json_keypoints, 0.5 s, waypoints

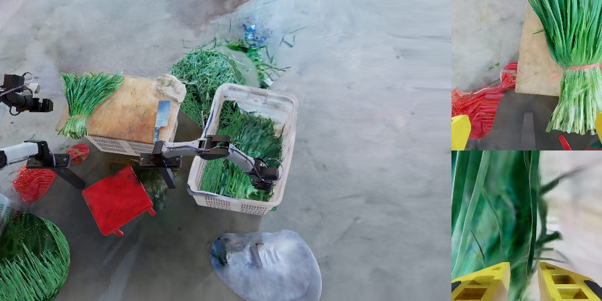R -104 -821 227, -13 -33 -93, -31 -88 36, 21. L 192 270 564, 41 -1 -91, -1 -100 0, 94. Camera -612 -613 1703, 45 0 -89, 0 -100 0
{"right": {"points": [-88.5, -781.0, 339.5, -97.3, -803.0, 220.0, -110.2, -839.4, 234.8]}, "left": {"points": [142.9, 270.8, 673.9, 191.5, 213.1, 564.6, 192.1, 326.9, 564.1]}}

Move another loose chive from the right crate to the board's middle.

{"right": {"points": [-89.3, -787.5, 326.7, -98.8, -810.5, 207.4, -113.0, -847.3, 223.1]}, "left": {"points": [142.7, 270.8, 674.1, 191.5, 213.0, 564.8, 192.2, 327.0, 564.3]}}
